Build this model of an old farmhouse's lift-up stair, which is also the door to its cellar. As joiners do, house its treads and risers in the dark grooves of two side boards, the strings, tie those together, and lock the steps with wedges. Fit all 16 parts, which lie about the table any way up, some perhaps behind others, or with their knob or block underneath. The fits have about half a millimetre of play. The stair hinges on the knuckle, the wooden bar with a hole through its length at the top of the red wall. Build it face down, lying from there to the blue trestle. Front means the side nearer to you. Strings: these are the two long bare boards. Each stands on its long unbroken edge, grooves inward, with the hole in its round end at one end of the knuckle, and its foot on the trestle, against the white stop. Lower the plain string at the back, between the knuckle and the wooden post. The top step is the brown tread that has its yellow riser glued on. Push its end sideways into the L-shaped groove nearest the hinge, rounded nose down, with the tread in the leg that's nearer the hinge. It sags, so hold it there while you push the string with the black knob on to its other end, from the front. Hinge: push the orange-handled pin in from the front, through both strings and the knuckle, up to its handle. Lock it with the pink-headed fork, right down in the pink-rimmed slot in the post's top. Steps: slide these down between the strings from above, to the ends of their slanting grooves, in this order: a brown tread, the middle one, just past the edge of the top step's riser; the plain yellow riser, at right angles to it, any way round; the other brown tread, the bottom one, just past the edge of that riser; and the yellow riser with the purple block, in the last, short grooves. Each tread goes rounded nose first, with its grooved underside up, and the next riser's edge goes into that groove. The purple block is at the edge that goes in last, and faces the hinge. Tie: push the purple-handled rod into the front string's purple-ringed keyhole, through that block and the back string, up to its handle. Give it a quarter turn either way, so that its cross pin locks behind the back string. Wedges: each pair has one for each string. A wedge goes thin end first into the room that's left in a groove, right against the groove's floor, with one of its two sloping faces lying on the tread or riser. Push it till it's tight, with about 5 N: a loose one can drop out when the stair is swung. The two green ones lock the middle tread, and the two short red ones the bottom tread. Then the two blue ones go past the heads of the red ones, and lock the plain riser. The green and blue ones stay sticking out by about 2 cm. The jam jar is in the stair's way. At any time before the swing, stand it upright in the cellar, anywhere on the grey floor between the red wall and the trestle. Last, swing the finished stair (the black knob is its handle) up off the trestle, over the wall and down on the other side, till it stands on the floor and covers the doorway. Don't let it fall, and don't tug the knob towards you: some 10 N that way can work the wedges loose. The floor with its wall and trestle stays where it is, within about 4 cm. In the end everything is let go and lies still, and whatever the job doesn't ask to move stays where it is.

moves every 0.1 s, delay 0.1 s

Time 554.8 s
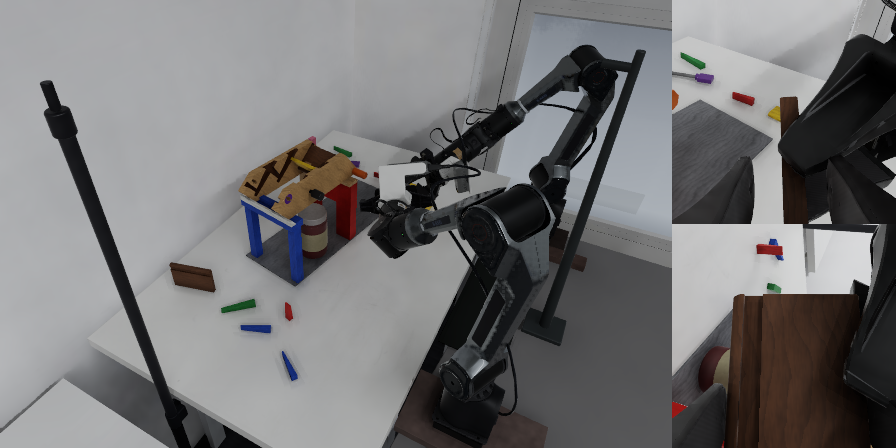C539 R537656460420535451473407476063 L536653456516524596597479489032

R506497484501492503490 L503508507
R506496482501492503490 L503507505
R507495480501491503490 L503506503
R507495479501490504490 L504506502
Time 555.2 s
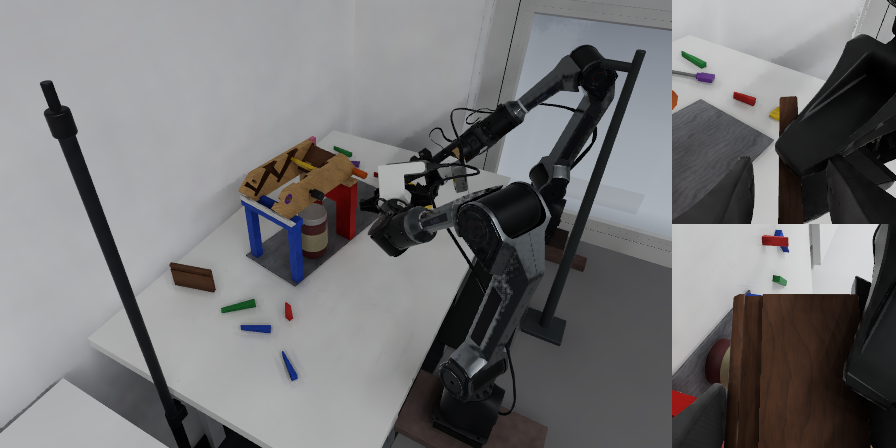C539 R536657461420536453472407476063 L536653457516525596597479489032

R507495479501490504490 L504505502
R507494479501490504490 L503505501
R507494479501490504490 L503505501
R507494479500490504490 L503505501
R507494479500490504490 L503505501
R507494479501490504490 L503505501
R507494479501490504490 L503505501
R507494479501490504490 L503505501
R506494479501490504490 L503505501
R506494479501490504490 L503505501
R507494479501490504490 L503507502
R507494479501490504490 L504509503498501499500
R506494479501490504490 L504510503
R507494478500490504490 L504510503
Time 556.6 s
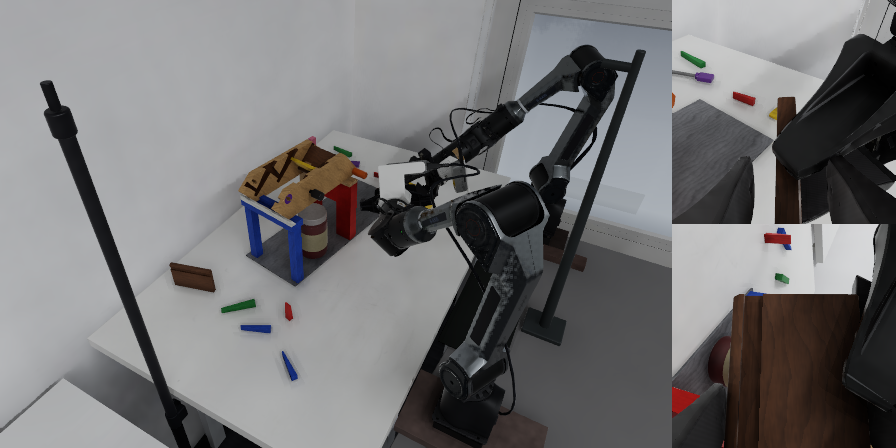C539 R536658462419537454471407476063 L536654458516524596597479489032

R507492477500489505490 L505511503498502499500
R507491476500489505490 L505511503498502499500
R507491476500489505490 L506511503498502499500
R506489475500489506490 L506511503498502499500
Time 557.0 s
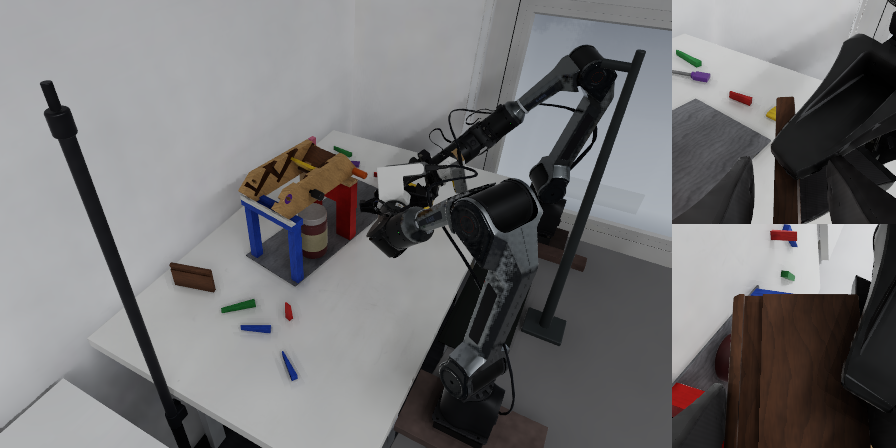C539 R537659462419538455470408476063 L536655459518524596597478488032

R506488474500488506490 L506512503498502499500
R506487474499488506490 L506512503497502499500
R506487473499488507490 L507512503497502499500
R507486472499487507490 L507513503497502499500
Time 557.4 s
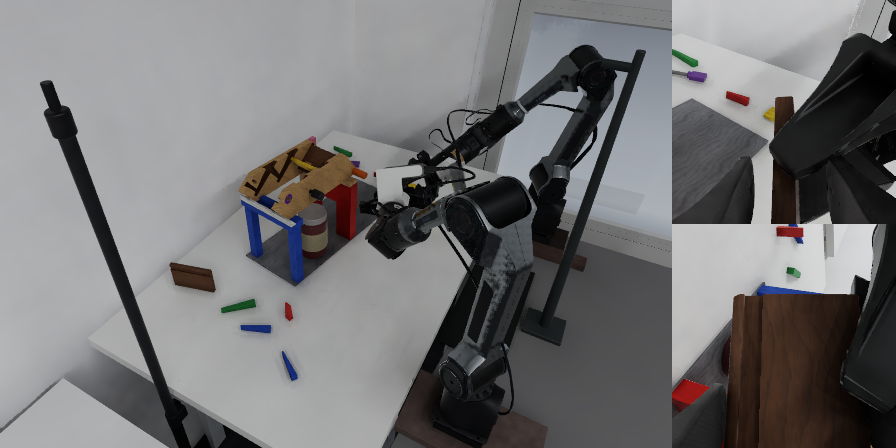C539 R537660463420540456468408476063 L536656459519523596596476487032

R507485472499487507490 L507514503497502499500
R506484471499487508490 L508514503497503499500
R506483471499487508490 L507513502497502499468
R506482470499487508490 L507511501497502500468
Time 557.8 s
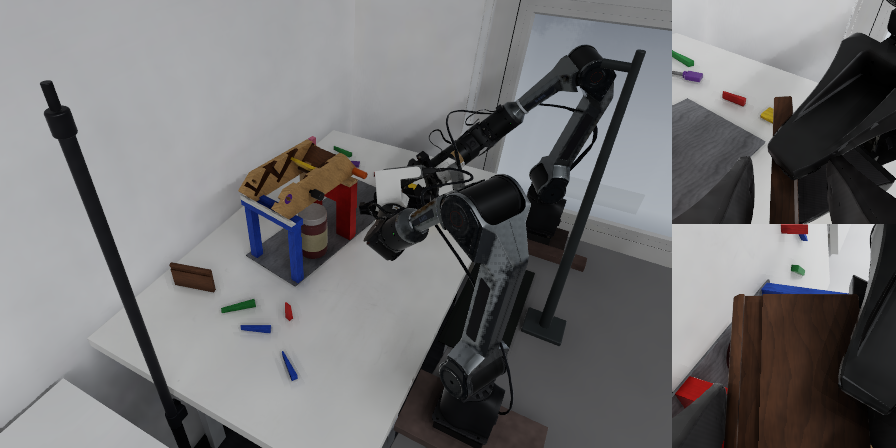C539 R537661464419541457466409476063 L537657460521521595596475484022

R507481468499486509490 L503511500496500500479
R507481468499485509490 L504511500495500499482
R507481468499485509490 L504511500495500499482
R507481468499486509490 L504511500495500499482
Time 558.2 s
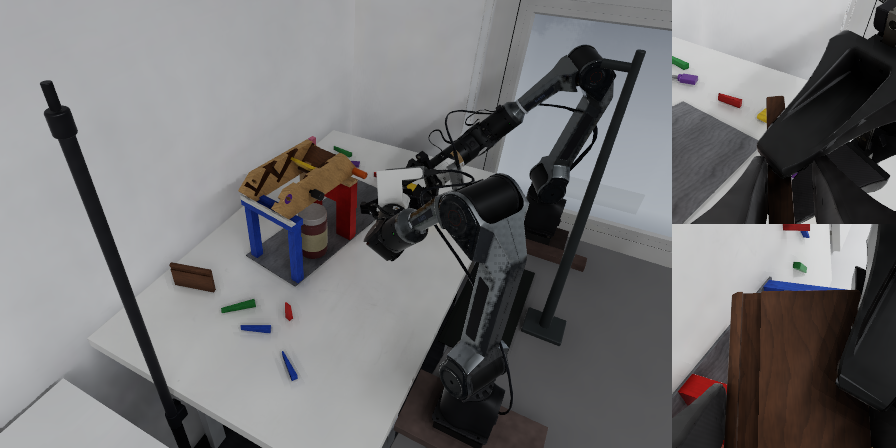C539 R537661464419541457466409477063 L537657460521521595596477484019

R507481468499486509490 L504511500495500499490
R507481468499485509490 L504511500495500499490
R507481468499485509490 L504511500495500498490
R507481468499486509490 L504511500495500498490
R507481468499486509490 L504511500495500499490
R507481468499485509490 L504511500495500498490
R507481468499485509490 L504511500495500498490
R507481468499486509490 L504510500496500498490
R507481468499486509490 L504511500495500498490
R507481468499485509490 L504511500495500499490
R507481467499485509490 L504511500495500499490
R507481468499486509490 L504510500496500498490
R507481468499485509490 L504510500496500498490
R507481468499485509490 L504510500495500499514
R507481468499486509490 L504511500495500498514
R507481467499485509490 L504511500496500498512
R507478465499484510490 L500500500500500500500
R505480470499487509490 L500500500
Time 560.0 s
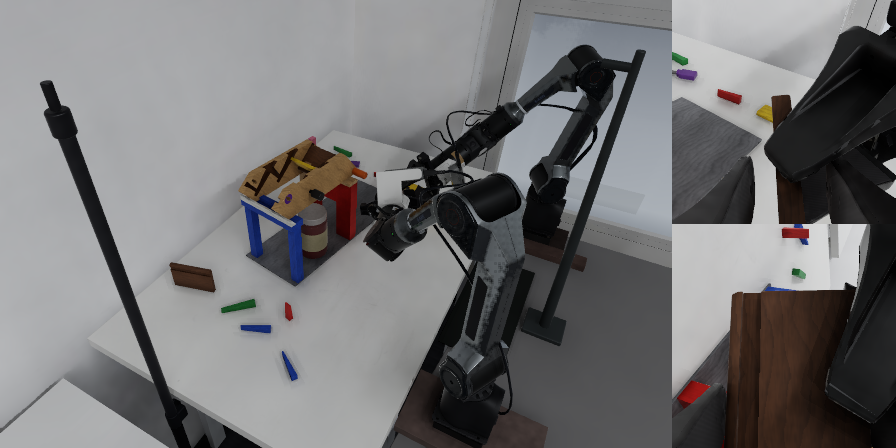C539 R537660461421540453468408476063 L538659461522522595596476483032

R505479472500487509490 L498497499
R504482477500490508490 L498498498
R504490487501493505490 L497500497
R504490487501493505490 L498500497
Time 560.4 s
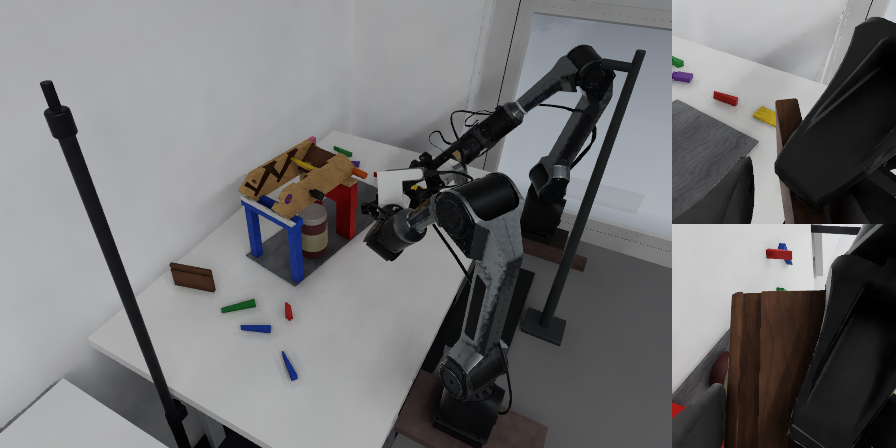C539 R537658459421537450472407476063 L538659461523521595596477482032

R504490487501494505490 L498500497
R504490487501494505490 L498500497
R504490487501494505490 L497501497
R504491487501494504490 L498501497
R504491487500494504490 L498501498
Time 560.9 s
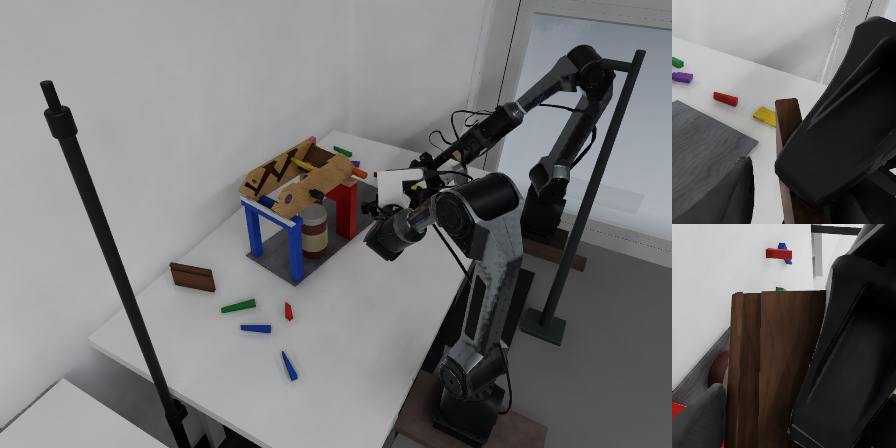C539 R537658459421537450473407475063 L538658461523521595596477482032

R504491487500494504490 L497501498
R504491487500494504490 L498501497
R504491487500494504490 L498501497
R504491487500494504490 L498501498
R504490487500494504490 L498501497
R504491487500494504490 L498501497
R504491488500495504490 L498501498
R504492488500495504490 L498501498
R504492488500494504490 L497501497
R504492488500494503490 L497501497
R504492488499495503490 L497501498
R504492488499495503490 L497502498
R504492488499495503490 L497502497
R504492488499495503490 L497502497
R504492488499495503490 L497502498
R504493488499495503490 L497502498
R504492488499495503490 L497501497
R504492488500495503490 L497502497
R504492488500495503490 L497502498
R504493488499495503490 L497502498
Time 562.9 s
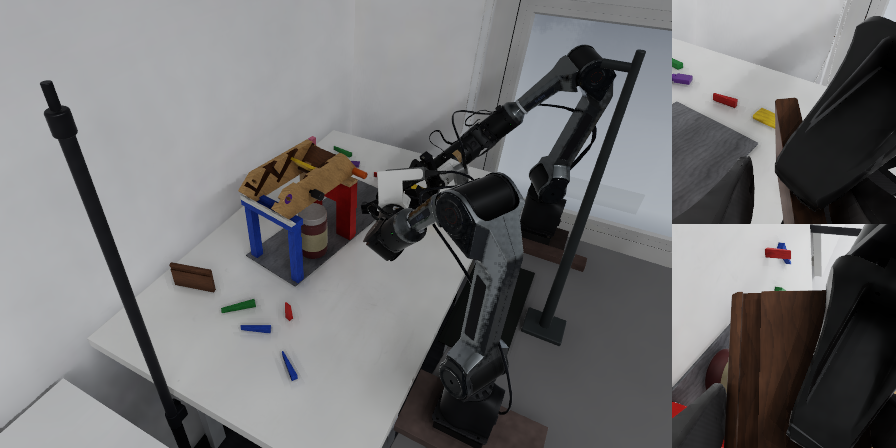C539 R537658459421537450473407474063 L538658461523521595596477482032

R504493488499495503490 L497502497
R504493488499495503490 L498501498
R504493488499495503490 L499500499500500500500
R504493488499495503490 L500500500
R504493488499495503490
R504493488499495503490
R504493488499495503490
R504493488499495503490
R504493488499495503490
R504493488499495503490
R504493488499495503490
R504493488499495503490
R504493488499495503490
R504493488499495503490
R504493488499495503490
R504493488499495503490
R504493488499495503490
R504493488499495503490
R504493488499495503490
R504493488499495503490
R504493488499495503490
R504493488499495503490
R504493488499495503490
R504493488499495503490
R504493488499495503490
R504493488499495503490
R504493488499495503490
R504493488499495503490
R504493488499495503490
R504493488499495503490
R504493488499495503490
R504493488499495503490
R504493488499495503490
R504493488499495503490
R504493488499495503490
R504493488499495503490
R504493488499495503490
R504493488499495503490
R504493488499495503490
R504493488499495503490
R504493488499495503490
R504493488499495503490
R504493488499495503490
R504493488499495503490
R504493488499495503490
R504493488499495503490
R504493488499495503490
R504493488499495503490
R504493488499495503490
R504493488499495503490
R504493488499495503490
R504493488499495503490
R504493488499495503490
R504493488499495503490
R504493488499495503490
R504493488499495503490
R504493488499495503490
R504493488499495503490
R504493488499495503490 L499500497
R504493488499495503490 L498499494
R504493488499495503490 L497499491
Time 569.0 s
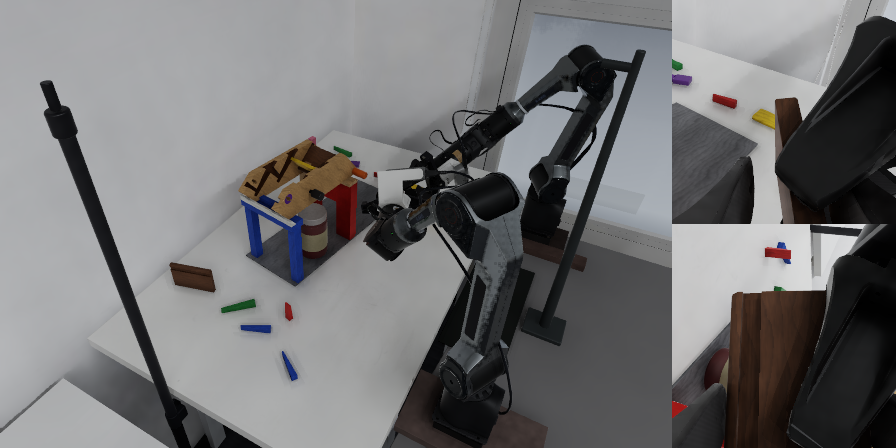C539 R537658459421537450474407473063 L538658461523521595596477482032

R504493488499495502490 L497499489
R504493489498495502490 L497499487
R503494491498496502490 L496499488
R503495493498497501490 L496501491
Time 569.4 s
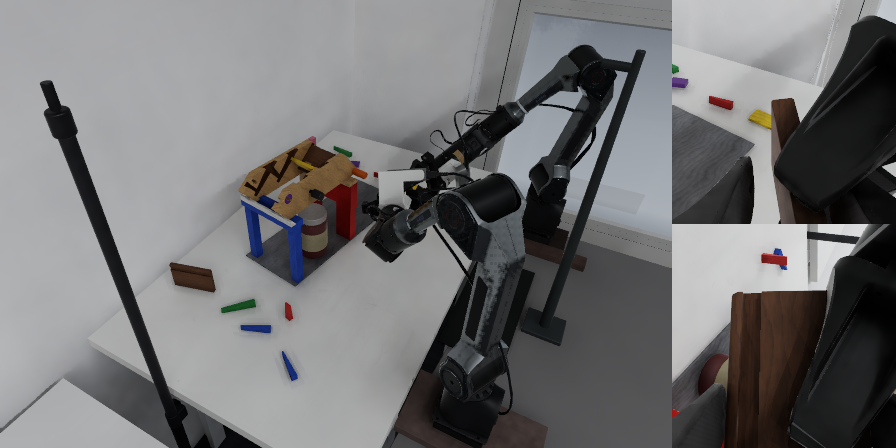C539 R537657457422536448476407472063 L539657460525520595595478479032

R502496495 L495502493498497499500
R502497496 L494503494498497498500
R502498496 L494503494498497498500
R502498496 L494504494498497498500
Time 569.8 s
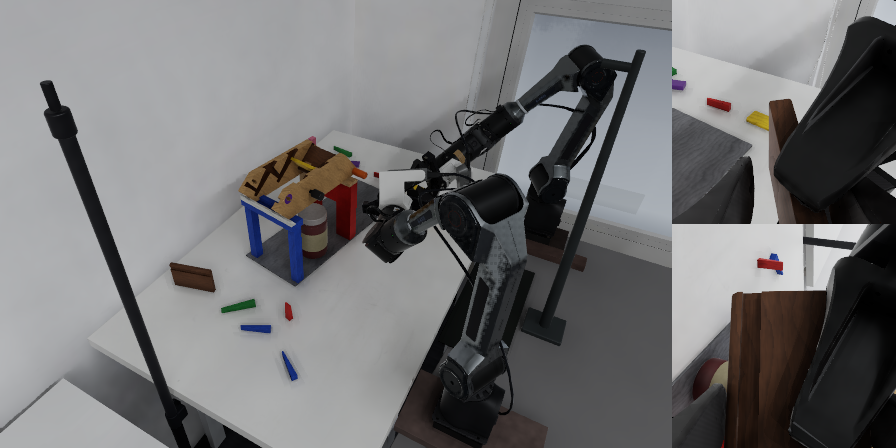C539 R537657456422535447477407472063 L539657459525519595595479479032

R502498496 L494504494498497498500
R502498496 L494504494498497498500
R502498497 L494504495498497499500
R502498497 L494504495498497499500
R502498497 L494503495498497499500
R502498497 L494504495498497499500
R502498497 L494504496498497499500
R502498498 L494504496498497499500
R502498498 L494504496498497499500
R502498498 L494503496498497499500
R502498498 L494504496498497499500
R502498498 L494504496498497499500
R501498498 L494504496498497499500
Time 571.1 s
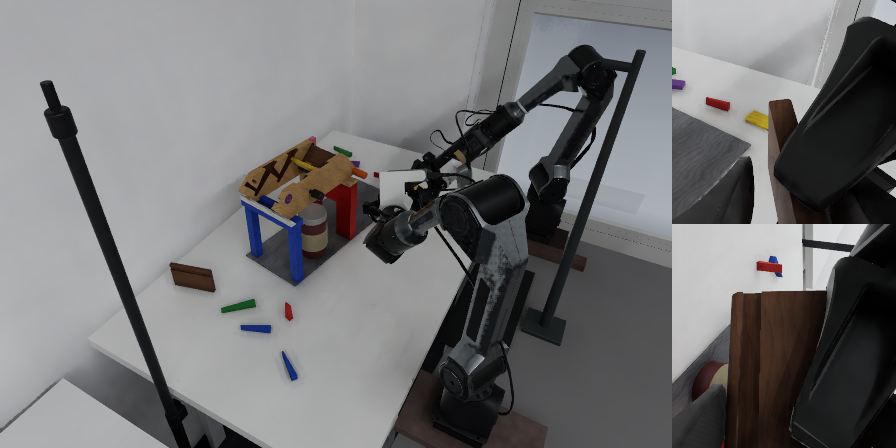C539 R538656456423535447477407472063 L539657458525519595595478479032

R501499499 L494504497498497499500
L494504497498497499500
L493504497498497499500
L493504497498497499500
L494504497498497499500
L493504497498497499500
L493504498498498499500
L493504498498497499500
L493504498498497499500
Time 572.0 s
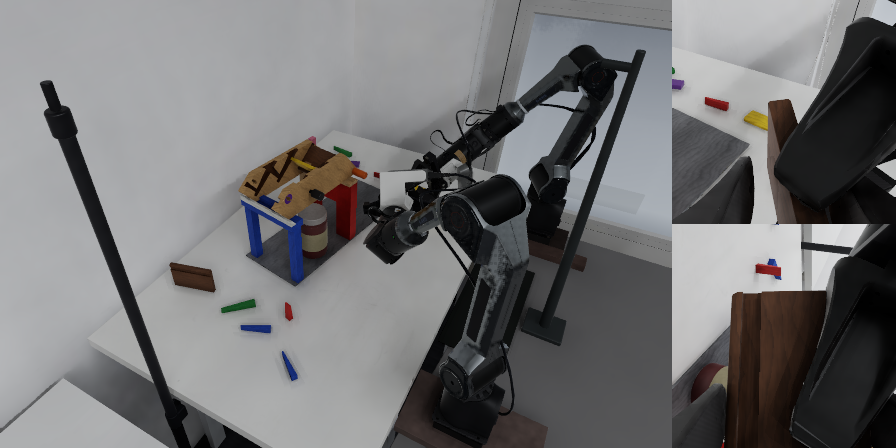C539 R538656456423535446477407473063 L540656458526519595595478479032

L493505498498497500500
L493505498498497500500
L493504498498497500500
L493505498498497500500
L493505498498497500500
L493505498498497500500
L493505498498497500500
L493505498498497500500
L493505498498497500500
L493505499498497500500
L494505499498498500500
L494504499498498500500
L494504499498498500500
L494504499498498500500
L494504499498498500500
L490498486499496500500
L487492473500495501500
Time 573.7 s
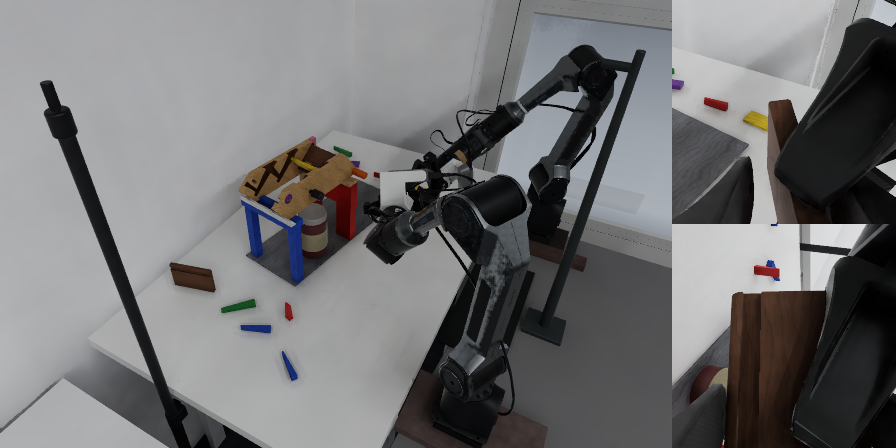C539 R538656455423534445478406473063 L540656458526519595595478479033

R499501502 L487492473500495501500
R498506507504502499490 L489486472502493502500
R498509509505503499490 L495480471504492503500
R497511511506504498490 L494474468505490503500
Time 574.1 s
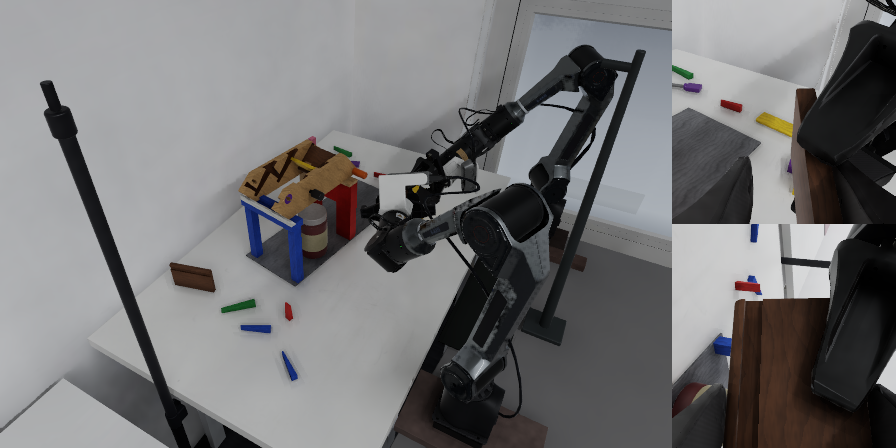C539 R539653452425529441481404478063 L537651449519517597597480484033

R498514511507504497490 L500490469500492501500
R497513509506503497490 L506510473494495498500
R495510509506503498490 L515525477490500496500
R493507511505504499490 L519526485491503497500
